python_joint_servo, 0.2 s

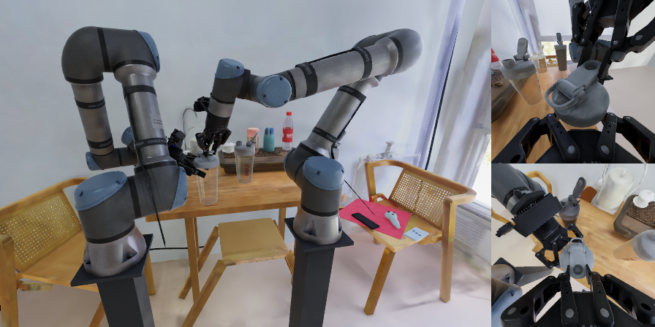R joints -1 -60 -135 -61 69 54, 236 22 211, 36 22 -91, 53 -85 1, 34. L joints -70 -118 -129 -250 -41 324, 260 37 128, -21 -87 -45, -97 23 0, 78. Camera -571 49 455, 92 -18 -34, -20 -98 0
right.servo_j([-0.021, -1.053, -2.349, -1.064, 1.209, 0.934])
right.gripper.move(0.034)
left.servo_j([-1.226, -2.066, -2.245, -4.362, -0.724, 5.660])
left.gripper.move(0.078)

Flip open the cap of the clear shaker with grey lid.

right.servo_j([-0.212, -1.221, -2.139, -1.225, 1.444, 0.781])
right.gripper.move(0.000)
left.servo_j([-1.226, -2.066, -2.245, -4.361, -0.724, 5.660])
left.gripper.move(0.037)
